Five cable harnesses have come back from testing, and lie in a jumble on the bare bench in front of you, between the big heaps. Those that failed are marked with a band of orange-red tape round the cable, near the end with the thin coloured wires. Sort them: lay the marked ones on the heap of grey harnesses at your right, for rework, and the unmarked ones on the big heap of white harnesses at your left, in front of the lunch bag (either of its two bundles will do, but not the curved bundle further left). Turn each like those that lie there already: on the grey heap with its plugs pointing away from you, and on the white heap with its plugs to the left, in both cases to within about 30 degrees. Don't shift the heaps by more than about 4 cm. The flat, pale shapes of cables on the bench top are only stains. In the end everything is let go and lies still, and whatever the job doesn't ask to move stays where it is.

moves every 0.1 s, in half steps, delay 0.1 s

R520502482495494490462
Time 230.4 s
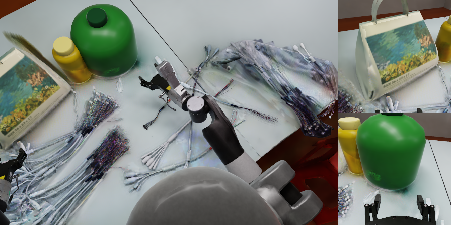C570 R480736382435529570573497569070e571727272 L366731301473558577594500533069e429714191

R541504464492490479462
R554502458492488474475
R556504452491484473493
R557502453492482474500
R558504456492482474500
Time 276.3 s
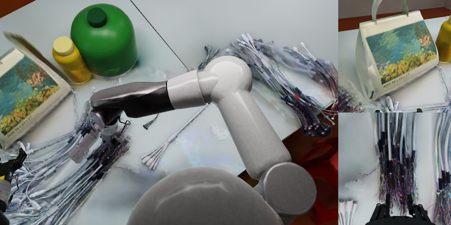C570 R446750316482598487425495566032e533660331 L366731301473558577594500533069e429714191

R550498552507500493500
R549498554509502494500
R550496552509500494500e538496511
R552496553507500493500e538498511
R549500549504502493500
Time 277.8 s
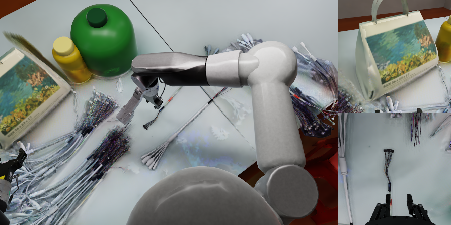C570 R485749356500600505424497565032e556651336 L366731301473558577594500533069e429714191

R551500555506502494500
R551500555506500494500
R552502553506500494500
R552504553507502493500
R552504553507502493500
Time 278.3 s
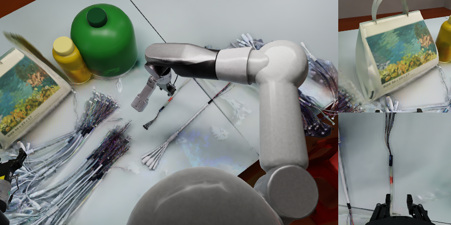C570 R498750370505599510423497564032e561650337 L366731301473558577594500533069e429714191

R552504553506500494500
R552504553506500494500
R552506553506502494500e507494500
R552508553506502494500
R552506556507500493500
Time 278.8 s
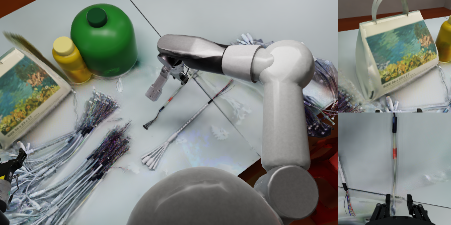C570 R511752383511598515423499564032e564650336 L366731301473558577594500533069e429714191

R552508553506500494500
R551512550506500494500
R550512545506502494500
R532510529
R526510523502500497500
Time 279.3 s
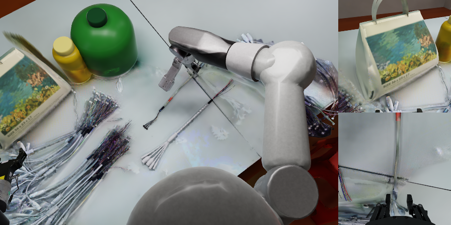C570 R523753395515597520423499564032e565651336 L366731301473558577594500533069e429714191

R526510523503500495500
R524508522e504518500
R517508518e506518501
R516508512501500498500
R513506510
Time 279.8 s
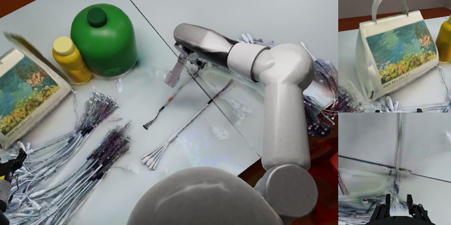C570 R528755400518596522423500564032e566654337 L366731301473558577594500533069e429714191

R511506509
R511506509
R513506510501500498500
R511504509
R504504505
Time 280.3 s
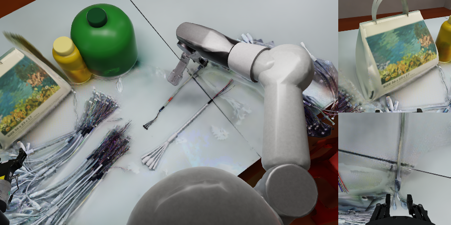C570 R531756403519596522423500564032e566655337 L366731301473558577594500533069e429714191

hold
hold
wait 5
R507528507
R513556513
R515560509
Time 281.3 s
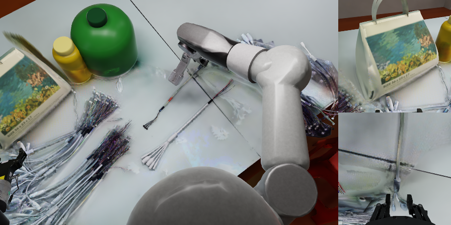C570 R532759405519595523423500563032e565657337 L366731301473558577594500533069e429714191

R510546506
R506536506
R505526503
R504518500
R500508500501502498468
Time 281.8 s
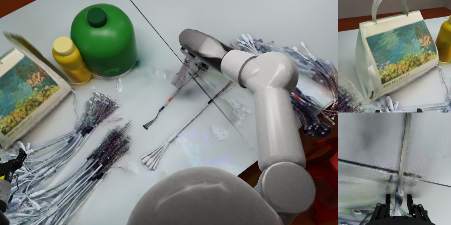C570 R534769407519595523423500563032e561664336 L366731301473558577594500533069e429714191

R498502499501500498468
R498502499500500500481
R501500498500500500486
R501500498500500500486
R501500498500500500486
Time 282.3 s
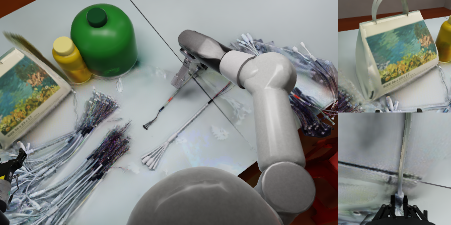C570 R534770407520595523423500564014e560664336 L366731301473558577594500533069e429714191

R500458504492496505490
R497414512486494508490
R501382529489490510490
R506380532490484513490e528460501
R507426523495492509490e519480500
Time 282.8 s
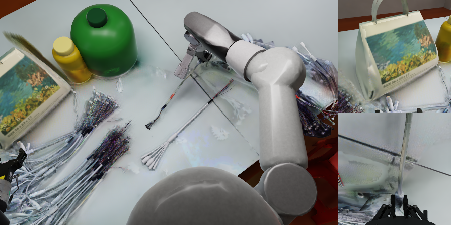C570 R534754408514598515418503557014e563659337 L366731301473558577594500533069e429714191

R503474514
R499496502
hold
hold
hold
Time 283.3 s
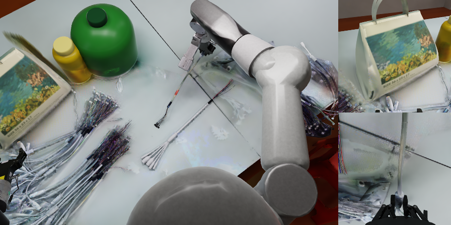C570 R535748410511598514417502555014e565656337 L366731301473558577594500533069e429714191

hold
hold
R520464510498484503490
R542432519496468507490
R565444524500468507490
R569472522506466506490
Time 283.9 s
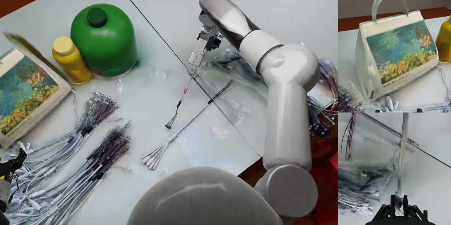C570 R540740412506599513409500541014e570653336 L366731301473558577594500533069e429714191

R574494510504464500490
R574498506503464499490
R570502501500464496490
R571504499501466494490
R569508495500464493490
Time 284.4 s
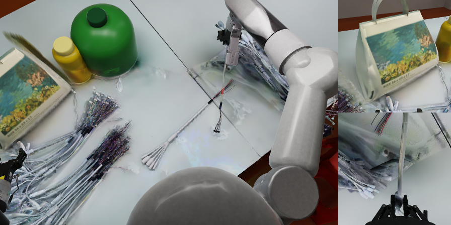C570 R558738415502598518400501507014e582651333 L366731301473558577594500533069e429714191

R571508492496466491490
R566508492495466490490
R566508492495466490490
R567514490493466489490
R568514488493466489490
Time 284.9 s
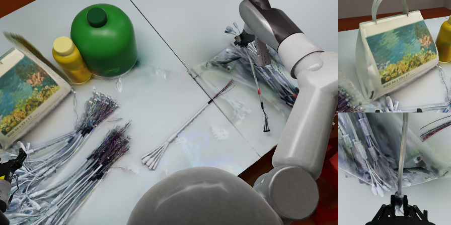C570 R576740414506599516405510472014e589651331 L366731301473558577594500533069e429714191

R566522489495468492490
R565530491498468496490
R553548490501474503490
R540556492505482510490e542534481
R536558487506486509490e540540480
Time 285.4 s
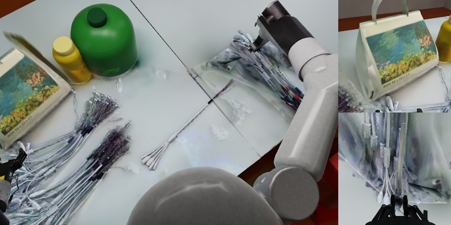C570 R589747413503598518417513445014e593652329 L366731301473558577594500533069e429714191

R524544484502492508490
R511536490502496508490
R502534497504500509490
R508534495502502508490
R506528494503500507490
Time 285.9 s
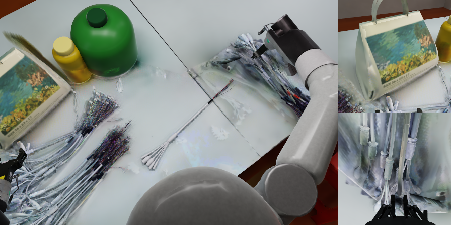C570 R592757413493597523419508441014e598658327 L366731301473558577594500533069e429714191

R503522495503500507490e511514493
R503520495501500506490
R506520494501500506490
R503518495
R503518495501500506490
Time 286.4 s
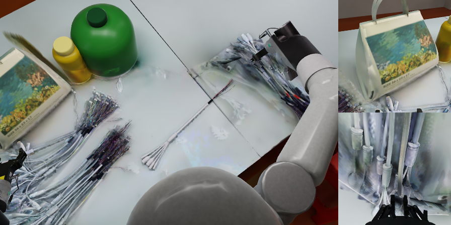C570 R592761413488596526419506441014e599661326 L366731301473558577594500533069e429714191

R502514497
R503508495
R503504495
R502502497
R502502497
R504502498
R504502498
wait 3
R501500498500500500518
